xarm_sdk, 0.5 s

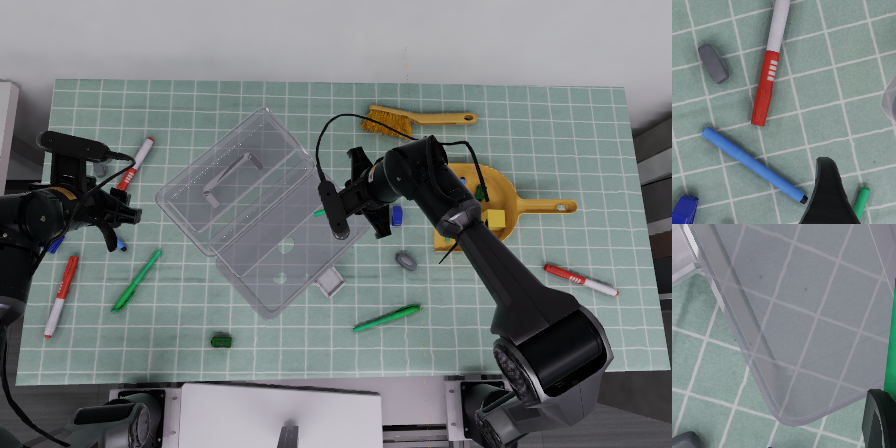R 344 -64 134, 5 25 -97, 94 32 13, 9. L 336 312 191, 38 -2 -92, -24 -97 -7, 41. Camera 147 12 868, 21 -6 -98, -1 -100 6
right.set_servo_cartesian([344.1, -64.5, 134.1, 172.1, -12.7, 110.3])
right.set_gripper_position(81)
left.set_servo_cartesian([335.6, 312.1, 191.3, -175.5, -21.9, -15.5])
left.set_gripper_position(345)

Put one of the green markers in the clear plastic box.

right.set_servo_cartesian([324.3, -45.7, 135.7, 166.8, -12.2, 121.5])
right.set_gripper_position(0)
left.set_servo_cartesian([389.0, 331.4, 153.6, -175.6, -12.8, -19.9])
left.set_gripper_position(339)
